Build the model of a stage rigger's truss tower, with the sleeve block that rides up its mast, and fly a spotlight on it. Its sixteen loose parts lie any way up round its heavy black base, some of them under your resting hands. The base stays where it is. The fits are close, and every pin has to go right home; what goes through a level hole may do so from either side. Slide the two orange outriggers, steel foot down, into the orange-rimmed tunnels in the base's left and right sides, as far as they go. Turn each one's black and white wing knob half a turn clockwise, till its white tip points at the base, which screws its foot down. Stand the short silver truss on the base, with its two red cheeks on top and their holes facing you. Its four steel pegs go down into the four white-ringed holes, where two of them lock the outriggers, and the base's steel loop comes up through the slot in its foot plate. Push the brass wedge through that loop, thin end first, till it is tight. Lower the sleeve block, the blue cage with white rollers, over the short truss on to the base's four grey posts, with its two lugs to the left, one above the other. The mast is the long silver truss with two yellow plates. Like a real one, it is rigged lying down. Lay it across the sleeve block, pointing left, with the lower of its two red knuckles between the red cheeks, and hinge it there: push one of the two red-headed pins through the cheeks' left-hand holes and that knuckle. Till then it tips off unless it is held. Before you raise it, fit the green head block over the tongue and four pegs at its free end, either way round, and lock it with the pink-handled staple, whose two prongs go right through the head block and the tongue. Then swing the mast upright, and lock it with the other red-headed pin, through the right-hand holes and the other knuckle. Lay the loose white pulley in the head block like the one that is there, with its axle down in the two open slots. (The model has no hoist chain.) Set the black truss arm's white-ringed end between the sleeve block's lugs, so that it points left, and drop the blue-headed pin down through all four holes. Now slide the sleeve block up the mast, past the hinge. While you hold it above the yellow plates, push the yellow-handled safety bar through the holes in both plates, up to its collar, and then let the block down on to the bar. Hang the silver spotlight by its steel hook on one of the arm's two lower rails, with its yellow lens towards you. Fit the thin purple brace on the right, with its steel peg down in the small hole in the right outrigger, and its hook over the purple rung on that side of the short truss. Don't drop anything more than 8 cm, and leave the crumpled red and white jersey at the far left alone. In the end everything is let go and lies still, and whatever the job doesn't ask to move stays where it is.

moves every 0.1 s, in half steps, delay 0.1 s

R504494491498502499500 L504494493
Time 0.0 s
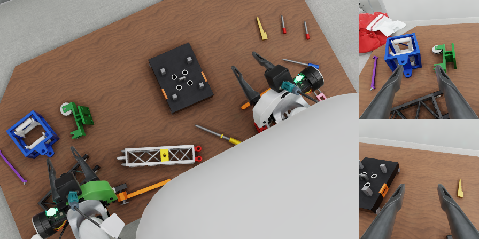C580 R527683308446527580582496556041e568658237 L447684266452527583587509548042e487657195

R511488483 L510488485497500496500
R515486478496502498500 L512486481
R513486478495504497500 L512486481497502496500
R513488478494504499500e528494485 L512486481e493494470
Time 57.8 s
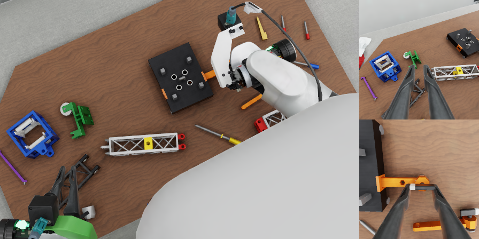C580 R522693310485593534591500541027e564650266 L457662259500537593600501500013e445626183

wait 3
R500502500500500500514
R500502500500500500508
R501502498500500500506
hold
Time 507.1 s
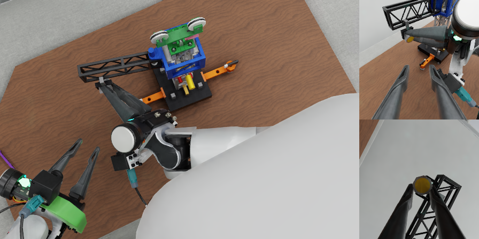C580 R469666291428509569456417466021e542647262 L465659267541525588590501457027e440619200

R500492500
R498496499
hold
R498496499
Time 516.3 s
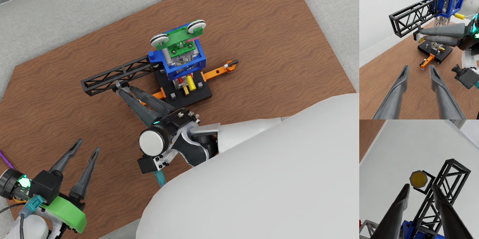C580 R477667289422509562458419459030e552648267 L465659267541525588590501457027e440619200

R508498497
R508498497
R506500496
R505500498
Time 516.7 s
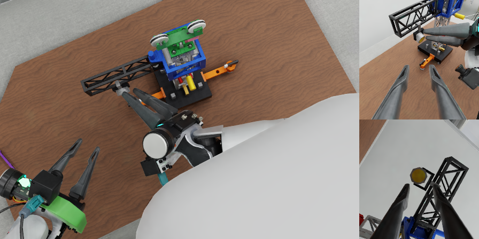C580 R479667288422509562458419459030e554649267 L465659267541525588590501457027e440619200

R507500499
R507500499
R506500496
R506500496
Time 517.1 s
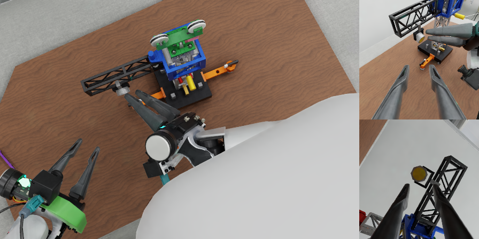C580 R480667288422509562458419459030e555649267 L465659267541525588590501457027e440619200

R505500498
R507500499
R507498499
R505500498
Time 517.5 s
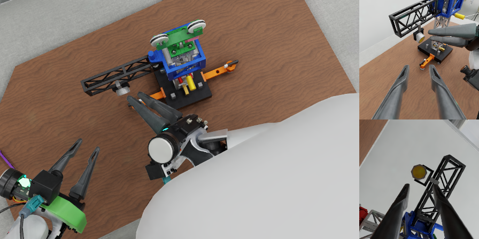C580 R481667287422509562458419459030e556649267 L465659267541525588590501457027e440619200

hold
hold
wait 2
L492504494500492500490
L484508488497484501490
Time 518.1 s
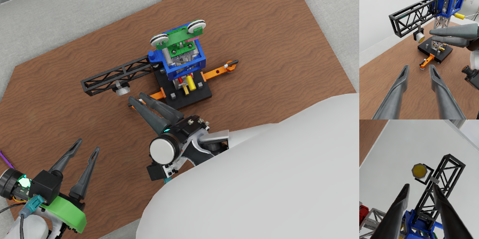C580 R481667287422509563458419459030e556649267 L465659267540525588591501458024e440619199

L481514484494480499495
L480518486494480499500
L480518486496480500500
L482516487496482500500
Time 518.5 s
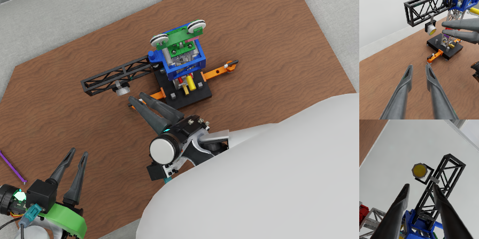C580 R481667287423509563458419459030e556649267 L460662264527528592596500471017e440619197

L482516487495484497500
L479518488495482497500
L479520488496482500500
L479522488496482500500
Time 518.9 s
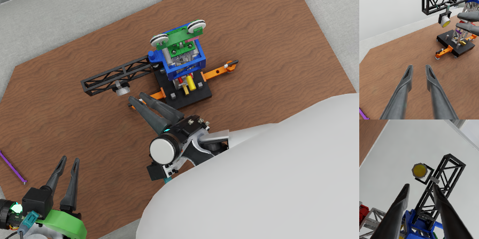C580 R481667287423509563458419459030e556649267 L456665262516531594599498484017e440619196

L487514491496488500500
L487514494496488500500
L482518491496484500500
L480522490496484500500
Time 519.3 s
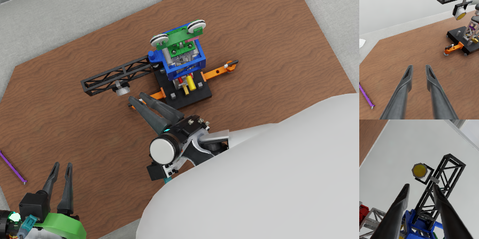C580 R481667287423509563458419459030e556649267 L453668260506533594600498495017e440621195

L481522493496484500500
L487516496498488499500
L487516494498488499500
L481520493496484500500
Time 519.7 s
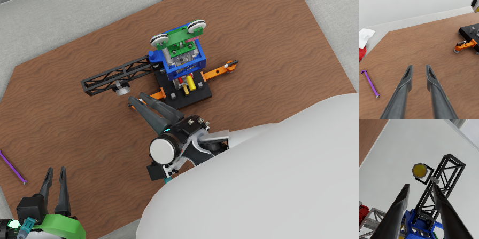C580 R481667287423509563458419459030e556649267 L449672259496535593600498505017e441622195

L481522493496484500500
L480522495497484501500
L485518495497486501500
L485518495496486500500
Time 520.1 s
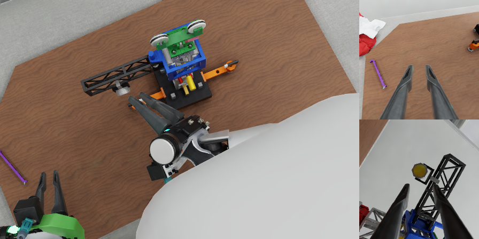C580 R481667287423509563458419459030e556649267 L445676257485538591599499517017e442625196

L482522496496484500500
L480522495496484500500
L482522496496484498500
L484518497498488499500
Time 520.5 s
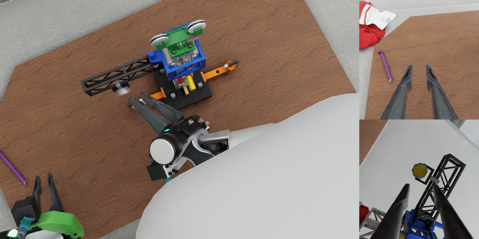C580 R481667287423509563458419459030e556649267 L441680256475541588596499528017e442627197

L484520497497488501500
L481522497496484500500
L481522497496482500500
L481522497496484500500
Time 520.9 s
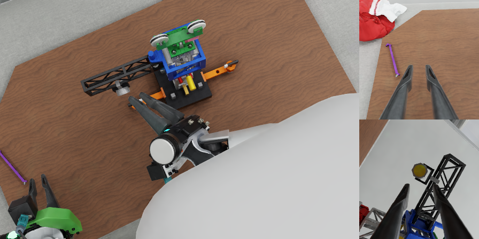C580 R481667287423509563458419459030e556649267 L437684256466543584593500538017e444630198

L486518497498488499500
L487516498498488499500
L487518500496486500500
L487518500496486500500
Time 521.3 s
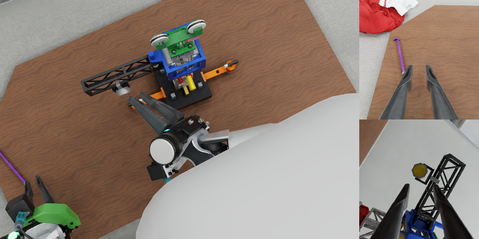C580 R481667287423509563458419459030e556649267 L434688255458544579588500547017e445633199

L487516498498488499500
L487514498497490501500
L489512499497492501500
L491510500498492499500
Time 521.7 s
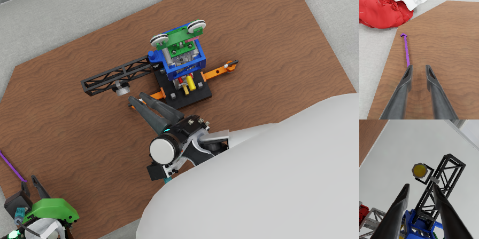C580 R481667287423509563458419459030e556649267 L431691255451546574584502554017e446635201

L491510500498492499500
L493510501498492499500
L494510499498494499500
L494508499498494499500
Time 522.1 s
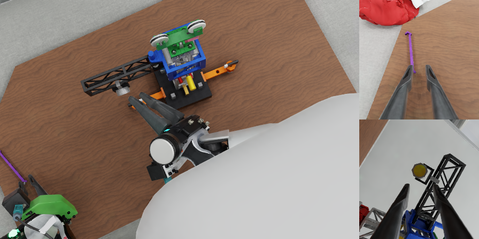C580 R481667287423509563458419459030e556649267 L430693256448547571581502558017e447636202

L496508500498494499500
L496506500497494501500
L496506500
L496506500498496499500
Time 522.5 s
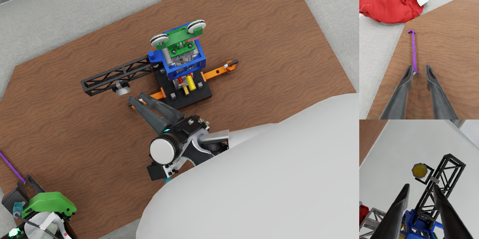C580 R481667287423509563458419459030e556649267 L428694256445547569579503561017e448637203

L496506500
L496506500500496500500
L497506501498494499500
L497506501
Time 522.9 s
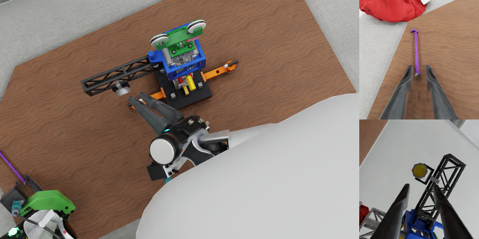C580 R481667287423509563458419459030e556649267 L427695256443548567577503564017e449638204

L496504500500496500500
L496504500500496500500
L496506500498496499500
L496506500498496499500
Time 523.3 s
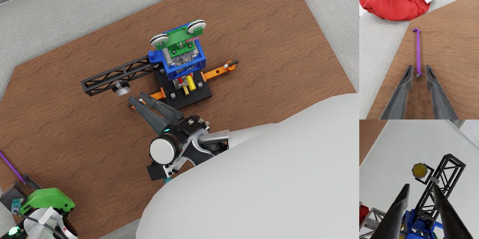C580 R481667287423509563458419459030e556649267 L426696256441549565575504566017e449639204

hold
hold
hold
hold
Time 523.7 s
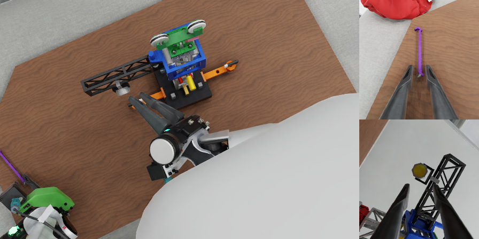C580 R481667287423509563458419459030e556649267 L426696256440549564574504567017e450639205

L492506507
L486510515
L488508516
L488508514
L488510516
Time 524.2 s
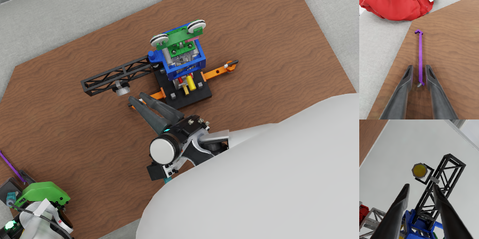C580 R481667287423509563458419459030e556649267 L423698258440549563574503567017e451641208

L491508513
L494504508
L495504506
L497502505
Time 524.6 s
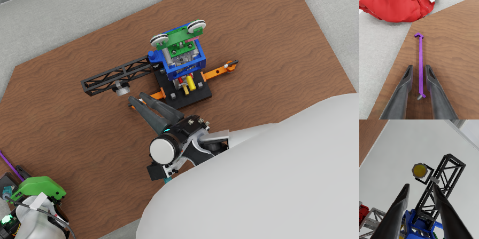C580 R481667287423509563458419459030e556649267 L421700260440549563574503567017e453642211

hold
L500500500500500500483
L500500500500500500483
L500500500500500500495
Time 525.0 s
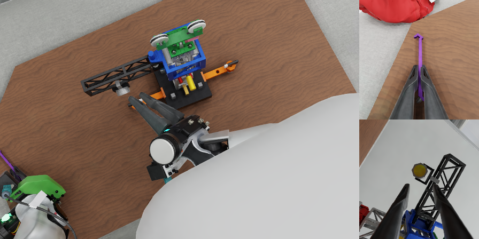C580 R481667287423509563458419459030e556649267 L421700261440549563574503567004e454643212

hold
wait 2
L500492500
L500484500
L498476499
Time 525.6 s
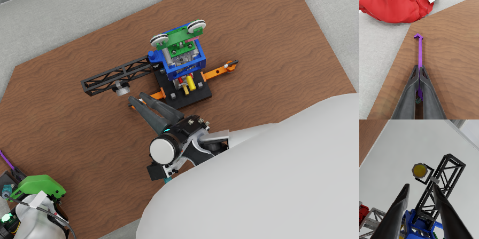C580 R481667287423509563458419459030e556649267 L422699261441549563574503567003e453642211

L498472499
L497470501
L497470501
L498476499
